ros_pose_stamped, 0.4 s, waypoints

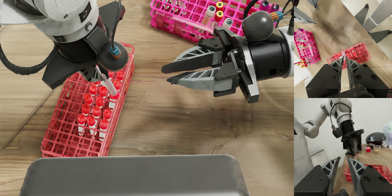R 339 -52 242, -22 98 1, 93 21 -29, 26. L 363 49 195, 4 -19 -98, -75 64 -15, 9. Camera 6 -4 842, 44 -2 -90, -1 -100 1
right_pose: {position: {x: 0.3391, y: -0.0525, z: 0.2419}, orientation: {x: -0.517, y: -0.479, z: -0.356, w: 0.614}}
right_gripper: {position: 0.0256}
left_pose: {position: {x: 0.3631, y: 0.0486, z: 0.1955}, orientation: {x: 0.414, y: -0.905, z: 0.094, w: 0.020}}
left_gripper: {position: 0.0095}

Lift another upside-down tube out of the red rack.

right_pose: {position: {x: 0.3390, y: -0.0524, z: 0.2418}, orientation: {x: -0.517, y: -0.479, z: -0.356, w: 0.614}}
left_pose: {position: {x: 0.3448, y: 0.0603, z: 0.2098}, orientation: {x: 0.601, y: -0.741, z: 0.265, w: 0.136}}
left_gripper: {position: 0.0000}
